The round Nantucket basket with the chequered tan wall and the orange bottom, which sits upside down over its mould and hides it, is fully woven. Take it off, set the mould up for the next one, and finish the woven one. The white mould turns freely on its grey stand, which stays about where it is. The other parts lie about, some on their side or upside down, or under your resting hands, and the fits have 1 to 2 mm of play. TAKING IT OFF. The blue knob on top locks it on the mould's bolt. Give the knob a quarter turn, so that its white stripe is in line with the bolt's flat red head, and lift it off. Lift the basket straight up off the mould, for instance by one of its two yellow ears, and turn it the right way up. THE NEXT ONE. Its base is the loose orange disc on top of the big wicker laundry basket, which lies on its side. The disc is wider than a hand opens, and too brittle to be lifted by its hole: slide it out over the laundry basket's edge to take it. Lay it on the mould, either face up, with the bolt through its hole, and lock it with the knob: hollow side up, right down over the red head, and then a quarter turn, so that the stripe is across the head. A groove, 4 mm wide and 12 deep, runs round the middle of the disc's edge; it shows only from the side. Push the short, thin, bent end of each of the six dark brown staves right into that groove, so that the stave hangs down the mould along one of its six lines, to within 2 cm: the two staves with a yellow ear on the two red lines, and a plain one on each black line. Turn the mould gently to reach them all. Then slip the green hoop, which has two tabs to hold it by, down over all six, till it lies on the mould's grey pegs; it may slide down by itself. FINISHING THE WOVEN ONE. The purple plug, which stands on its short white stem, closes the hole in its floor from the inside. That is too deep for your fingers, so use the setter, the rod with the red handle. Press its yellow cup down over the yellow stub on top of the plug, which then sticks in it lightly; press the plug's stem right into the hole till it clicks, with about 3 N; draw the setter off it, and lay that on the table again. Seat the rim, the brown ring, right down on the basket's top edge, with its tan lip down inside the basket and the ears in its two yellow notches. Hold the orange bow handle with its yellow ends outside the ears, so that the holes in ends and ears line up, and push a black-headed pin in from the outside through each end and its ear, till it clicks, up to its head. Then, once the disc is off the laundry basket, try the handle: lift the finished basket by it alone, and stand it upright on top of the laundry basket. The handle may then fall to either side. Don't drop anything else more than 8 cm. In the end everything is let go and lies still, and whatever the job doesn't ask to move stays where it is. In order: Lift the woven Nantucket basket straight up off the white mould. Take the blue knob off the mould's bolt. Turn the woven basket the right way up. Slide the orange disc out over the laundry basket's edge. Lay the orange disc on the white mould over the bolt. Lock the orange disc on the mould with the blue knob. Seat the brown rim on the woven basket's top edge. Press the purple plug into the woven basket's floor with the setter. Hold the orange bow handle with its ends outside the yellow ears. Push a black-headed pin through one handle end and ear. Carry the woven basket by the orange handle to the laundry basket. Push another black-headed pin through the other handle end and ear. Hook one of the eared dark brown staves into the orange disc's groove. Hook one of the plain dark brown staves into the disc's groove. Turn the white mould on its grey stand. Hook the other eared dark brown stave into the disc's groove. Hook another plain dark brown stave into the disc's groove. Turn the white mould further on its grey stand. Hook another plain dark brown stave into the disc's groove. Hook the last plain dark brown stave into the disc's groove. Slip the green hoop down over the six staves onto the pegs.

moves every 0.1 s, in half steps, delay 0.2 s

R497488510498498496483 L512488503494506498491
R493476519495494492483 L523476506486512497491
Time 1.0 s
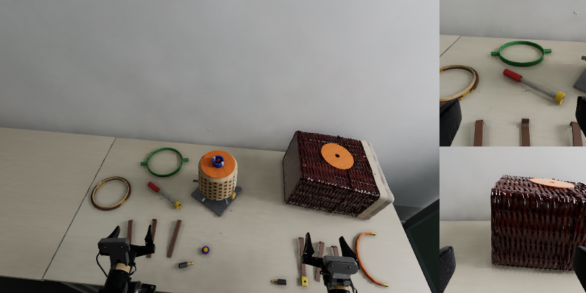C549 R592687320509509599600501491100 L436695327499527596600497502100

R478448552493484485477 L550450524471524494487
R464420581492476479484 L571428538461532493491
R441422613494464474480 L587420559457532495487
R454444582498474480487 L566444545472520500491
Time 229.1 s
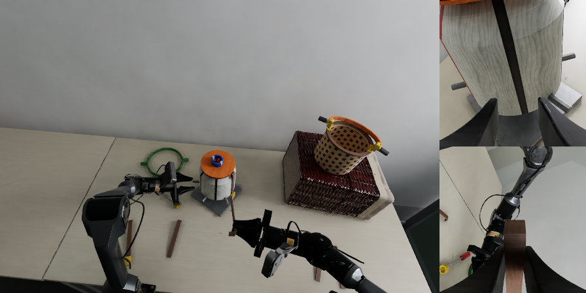C549 R516659314405506530505406535015 L478707380587540528526512404034

L484536521488496499500
L489518509494498500500
L492508503
L494506500
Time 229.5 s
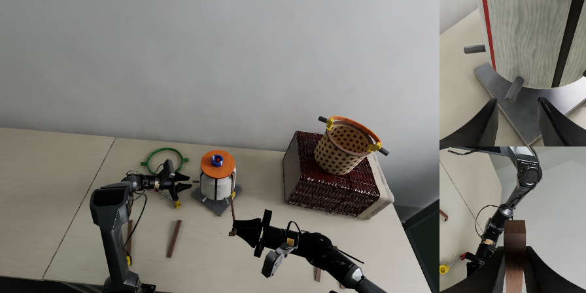C549 R516659314405506530505406535015 L475717387586542528530500405034

L494506500
L494506500
L494504500
L496504500
hold
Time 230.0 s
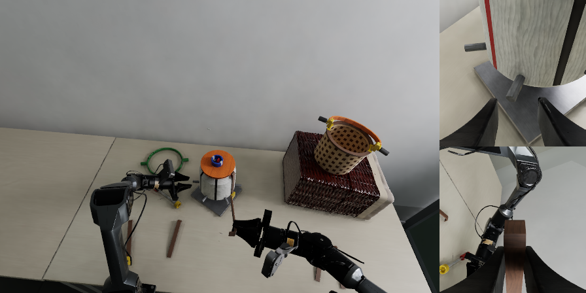C549 R516659314405506530505406535015 L474718388586543527530500405034

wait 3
L506502502
L512506505
L527512508
L539516511
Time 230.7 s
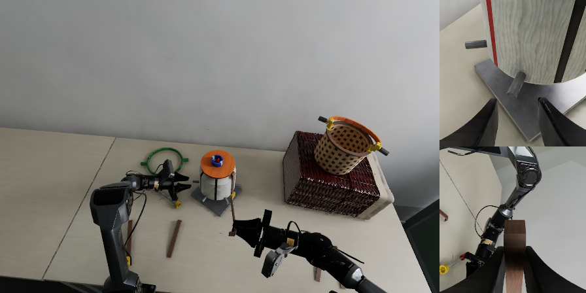C549 R516659314405506530505406535015 L474718388586543528531499405034

L541512509502498498495
L537510505502496498495
L525504492502492498487
L518504476500488498489
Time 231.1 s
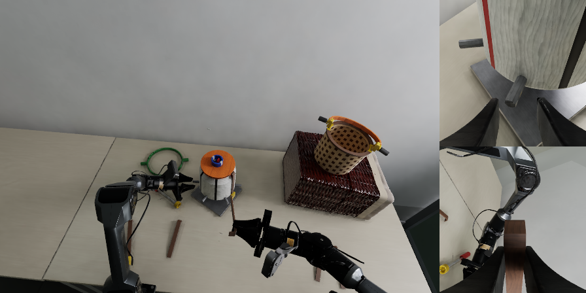C549 R516659314405506530505406535015 L478721389586544528531499405031

L517502461502488498494
L520498448504490496500
L528494444505484492500
L533492441507480487500
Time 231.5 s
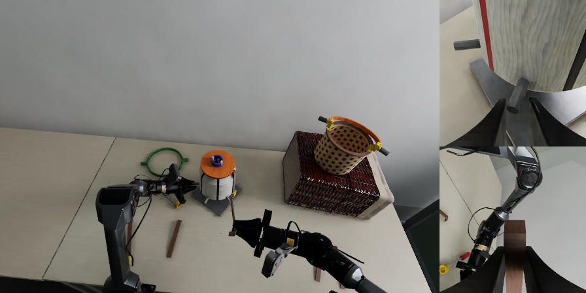C549 R516659314405506530505406535015 L480723386583543534539498408019

L536492447509470487500
L536490453509462489500
L535488459509456491500
L531486465509454493500
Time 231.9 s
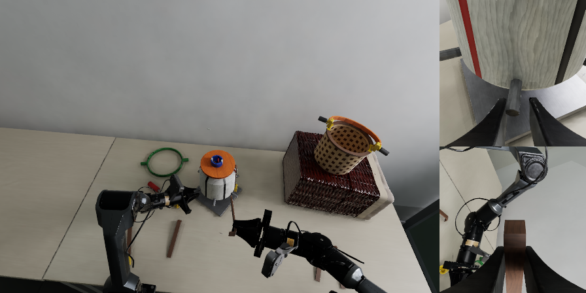C549 R516659314405506530505406535015 L484723377579539547552497414019

L528486472508454495500
L526486476508454497500
L524484478506456500500
L521484482506462500500
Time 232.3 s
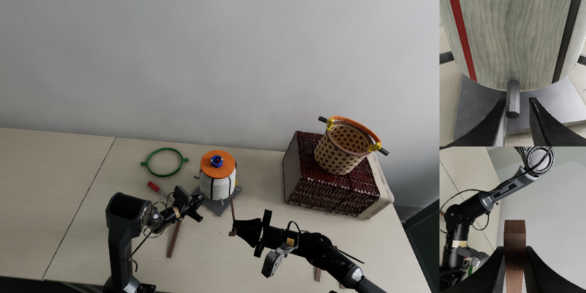C549 R516659314405506530505406535015 L489724371565537566572497431019

L515486485506470500500
L511488487506476500500
L509488489506480500500
L511488489504482500500
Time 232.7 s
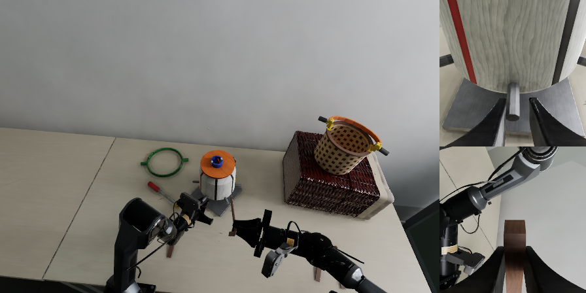C549 R516659314405506530505406535015 L493723368550537578585498447019

L509488489504484500500
L509488493504486500500
L511488493504488500500
L508490495504492500500
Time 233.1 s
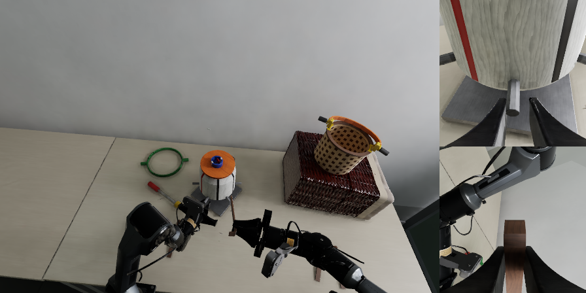C549 R516659314405506530505406535015 L494723366542537583590499456019

L506490498
L504490500
L504492500
L504492500
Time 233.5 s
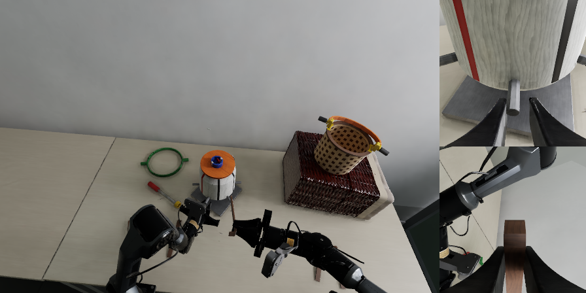C549 R516659314405506530505406535015 L495723366538536585592499460019

L504492500
L504492500
L504492500
L502492500
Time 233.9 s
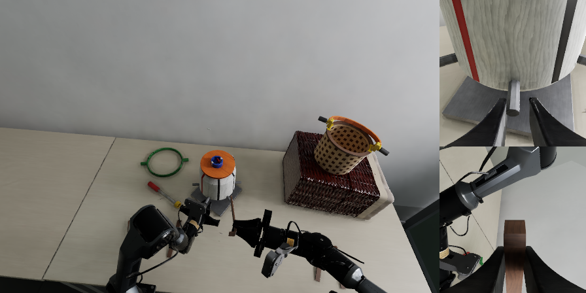C549 R516659314405506530505406535015 L495723366537536585592499460019

L502494500
L502494500
L500496502
hold
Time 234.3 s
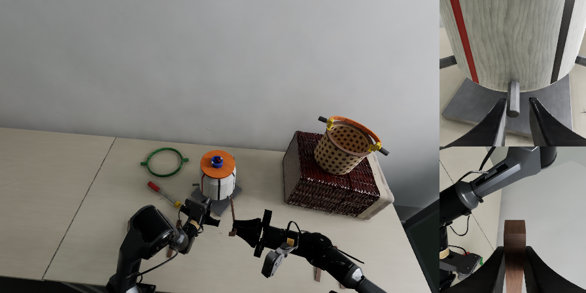C549 R516659314405506530505406535015 L496723366538536585592500460019

hold
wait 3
L497498492500500500507
L495494482500500500507
L478488472496498500506
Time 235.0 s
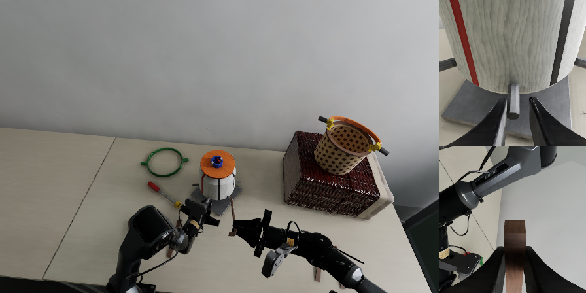C549 R516659314405506530505406535015 L496722366538535586592500460020

L461486461492496501500
L434486473480488502500
L415490487468484501500
L398502500454480504505
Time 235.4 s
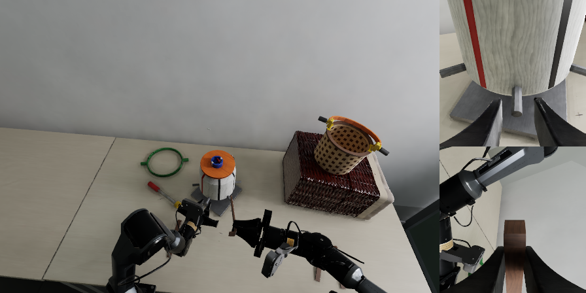C549 R516659314405506530505406535015 L493717363538534586592498461027

L390512503444482504505
L393528496437486509500
L401532496435490511500
L397540488429490514500
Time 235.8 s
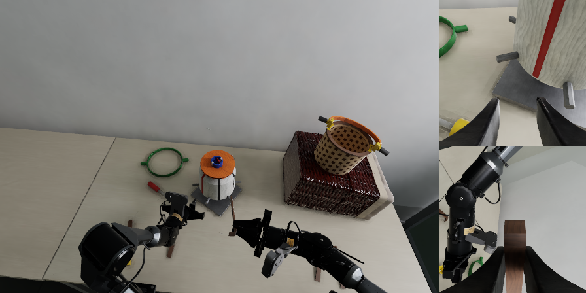C549 R516659314405506530505406535015 L476714364527552581596489474032

L386544481425490516500
L373546466419488516500
L362548457415486517500
L355548439411482515500
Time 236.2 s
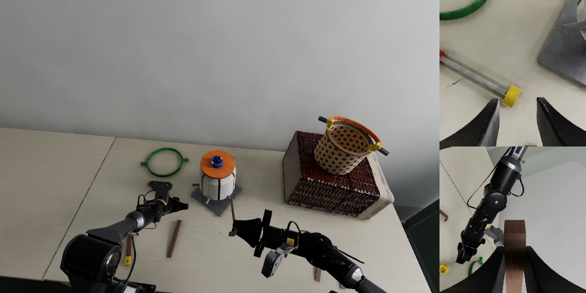C549 R516659314405506530505406535015 L459717364518579558598488487032

L350544428409480513500
L357534417412478509500
L366526410416476507500
L399518420434480503500
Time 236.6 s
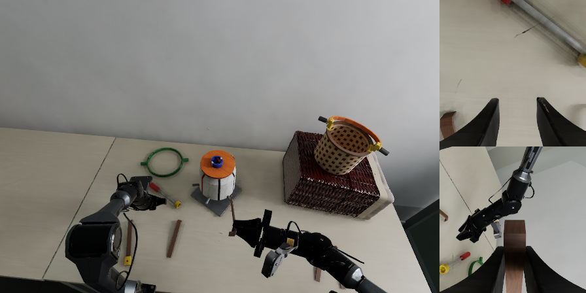C549 R516659314405506530505406535015 L435722359506598519600493502032

L428512433448484500500
L462508455468490499500
L486506471480496500500
L496506478486498499500
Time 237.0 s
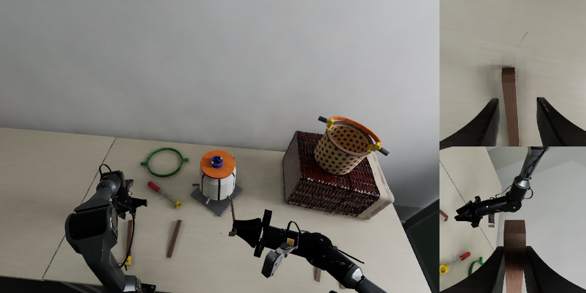C549 R516659314405506530505406535015 L418723350504599489599498514032

L499506482490498499500
L501508484490498499500
L501508484490498499500
L501506486492500499500
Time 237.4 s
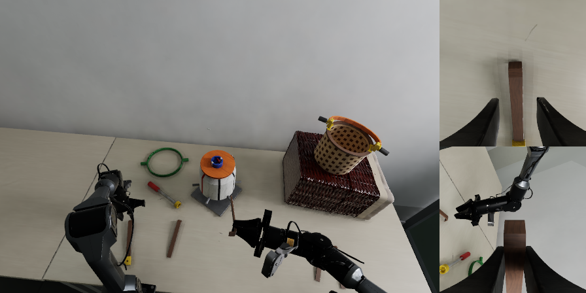C549 R516659314405506530505406535015 L417723349504599486599498515032

L501502490
L502502494
hold
hold
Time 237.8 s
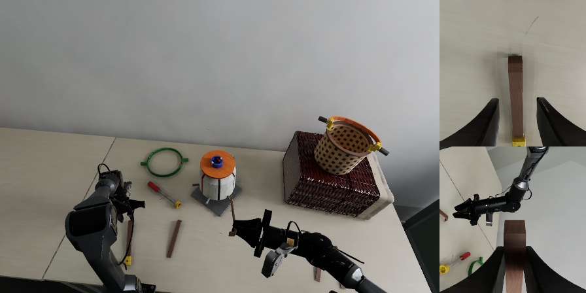C549 R516659314405506530505406535015 L417724347504598483599498515032

hold
L500508498
L500514498
L500530494
L500540494500498500500
L500536496
L498532498
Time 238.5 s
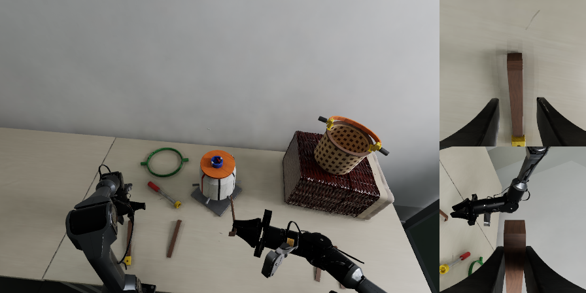C549 R516659314405506530505406535015 L417726346505598481599498515032

L498528498
L498526500
L498524500
L498522500
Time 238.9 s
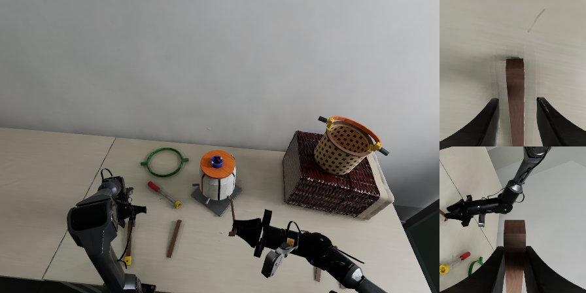C549 R516659314405506530505406535015 L418731345505598481599498515032

L496514500
L496514500
L498516500
L498516500
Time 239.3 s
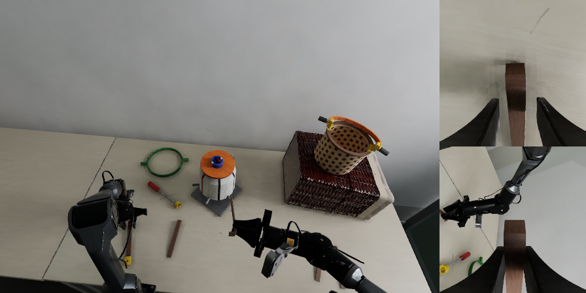C549 R516659314405506530505406535015 L418734344505598481599498515032

L498512500
L498506502
L498504502
L498502502
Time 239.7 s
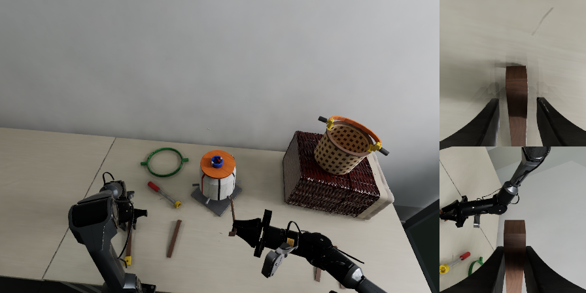C549 R516659314405506530505406535015 L417736344505598481599498515032

L498502502
hold
hold
hold
hold
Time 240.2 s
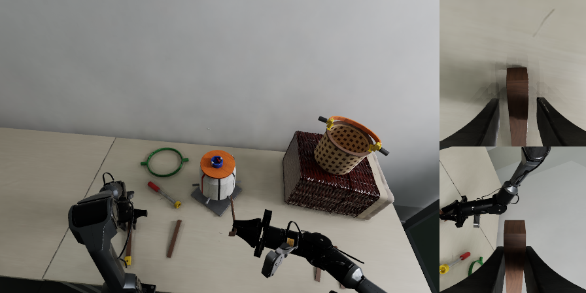C549 R516659314405506530505406535015 L417736344505598482599498516032

L500500500500500500469
L502500500498500500469
L500500500498500500483
L502500500500500500486
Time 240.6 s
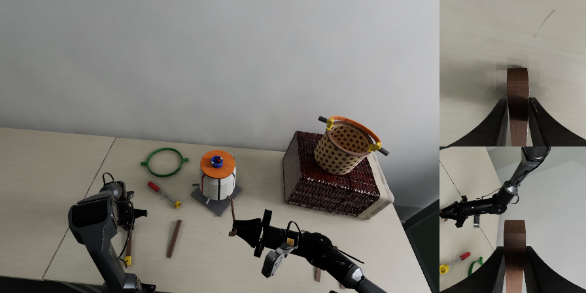C549 R516659314405506530505406535015 L417737344505598482599498516016

L500500500500500500486
L500500500498500500486
R503510518492504499490 L500488500
R507520536482508499490 L500478502502500500490
R516542577458516499490 L497452518515502507490
R525560608440522501490 L497428538527504514490
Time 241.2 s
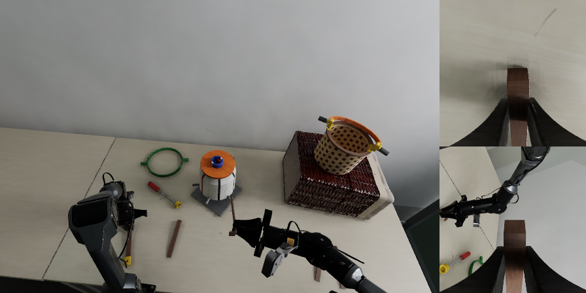C549 R516659315405506531506407536015 L417736344505598481599498516015

R534570630426526504490 L499408566550508524490
R541574639420528508490 L505400586567510531490
R545572639419526514490 L514396599581516532490
R547572639419526518490 L524396600585520529490
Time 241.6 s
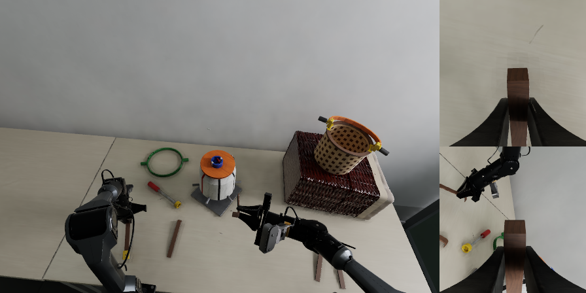C549 R521669333411518541514424564015 L417726349496600497599505514015

R547572639418522523490 L542402595586528523490
R545572639418518527490 L555404592586536517490
R530566624426512526490 L581414586583546507490
R517562607436508523490 L603420580578554502490
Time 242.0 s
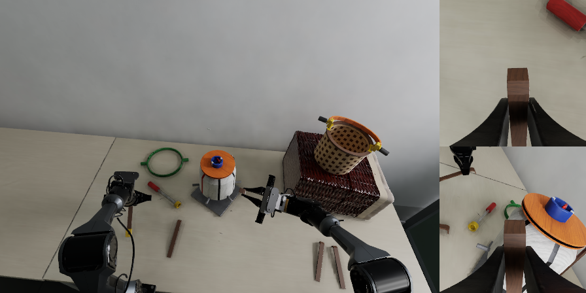C549 R529681358415529545533463587015 L421712364483589542598516506015

R496542573457502515490 L629430564569564490490
R482524548475500510490 L646438549563570483490
R478510524490498505490 L662446523550578474490
R477504514 L671452504542584469490
